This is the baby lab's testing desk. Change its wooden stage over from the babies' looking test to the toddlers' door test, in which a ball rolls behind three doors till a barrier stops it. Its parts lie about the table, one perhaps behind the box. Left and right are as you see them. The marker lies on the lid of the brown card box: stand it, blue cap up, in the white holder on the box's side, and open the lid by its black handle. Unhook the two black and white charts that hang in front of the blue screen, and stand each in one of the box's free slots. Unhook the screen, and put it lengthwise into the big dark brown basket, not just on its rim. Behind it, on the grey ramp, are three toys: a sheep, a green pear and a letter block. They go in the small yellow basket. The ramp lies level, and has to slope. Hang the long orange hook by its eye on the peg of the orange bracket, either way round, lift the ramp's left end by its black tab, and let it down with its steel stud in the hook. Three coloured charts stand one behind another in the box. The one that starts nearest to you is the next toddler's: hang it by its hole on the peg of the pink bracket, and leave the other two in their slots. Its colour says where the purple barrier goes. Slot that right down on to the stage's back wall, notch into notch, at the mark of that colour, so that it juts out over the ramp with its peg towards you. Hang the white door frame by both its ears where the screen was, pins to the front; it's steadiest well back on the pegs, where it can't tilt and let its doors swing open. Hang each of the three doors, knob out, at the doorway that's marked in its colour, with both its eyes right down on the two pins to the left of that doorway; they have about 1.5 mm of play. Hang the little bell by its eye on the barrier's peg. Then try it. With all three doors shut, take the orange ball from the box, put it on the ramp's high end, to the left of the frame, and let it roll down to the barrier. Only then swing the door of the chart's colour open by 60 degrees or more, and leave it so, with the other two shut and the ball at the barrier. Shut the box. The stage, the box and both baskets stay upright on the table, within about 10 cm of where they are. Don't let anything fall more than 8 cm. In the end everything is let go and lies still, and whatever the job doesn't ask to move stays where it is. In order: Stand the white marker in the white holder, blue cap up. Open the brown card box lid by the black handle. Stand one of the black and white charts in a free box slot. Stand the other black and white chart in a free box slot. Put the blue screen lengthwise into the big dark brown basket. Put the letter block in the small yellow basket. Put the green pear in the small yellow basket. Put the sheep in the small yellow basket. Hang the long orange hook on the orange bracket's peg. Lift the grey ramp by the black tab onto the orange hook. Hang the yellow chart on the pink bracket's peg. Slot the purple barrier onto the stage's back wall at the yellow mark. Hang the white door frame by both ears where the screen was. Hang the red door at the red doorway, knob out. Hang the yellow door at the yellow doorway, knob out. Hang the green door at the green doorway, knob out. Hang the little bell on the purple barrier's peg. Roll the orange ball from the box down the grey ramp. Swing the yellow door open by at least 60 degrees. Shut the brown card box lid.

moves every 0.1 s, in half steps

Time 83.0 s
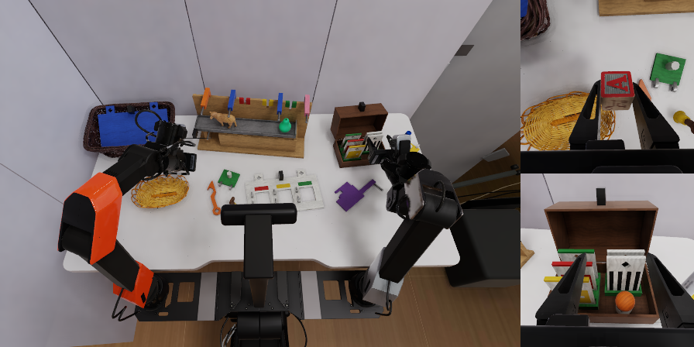C561 R595683384488514598599502512063 L439684360507586550599499487030

L386514442465484504490
L392522444462484503490
L395528442460482502490
L411530453463486500490
